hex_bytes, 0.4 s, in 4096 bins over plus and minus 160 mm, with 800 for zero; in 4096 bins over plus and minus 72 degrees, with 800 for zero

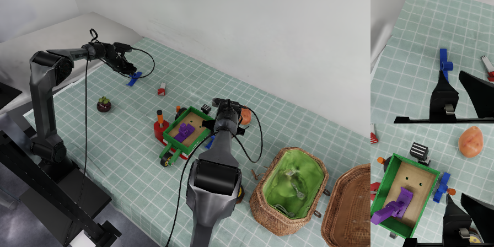R 127 720 523, 4 93 37, 97 5 -23, 28. L -274 750 906, 19 86 46, 92 0 -38, 39. Camera 826, 0 79 62, 100 1 0

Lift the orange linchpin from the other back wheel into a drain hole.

800800800800800800B71810826919800800800996
